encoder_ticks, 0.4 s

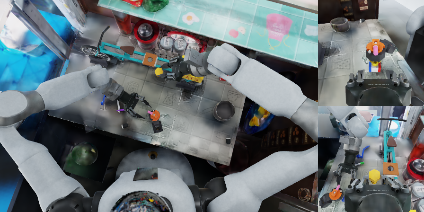R joints 65 40 -106 108 85 -23 -33, 463 -67 251, 18 65 -74, 97 -26 0, 30. L joints 151 54 -77 -91 -57 -17 51, 334 1 49, -41 -65 -64, -85 53 1, 59. Camera 160 -41 1182, 17 -1 -98, -6 -100 0
2782,2508,841,3273,3013,1790,1668,30,3765,2658,1176,1014,1400,1855,2624,59

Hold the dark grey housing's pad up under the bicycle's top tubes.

2765,2532,841,3196,2998,1810,1611,16,3785,2674,1182,1039,1393,1815,2627,59
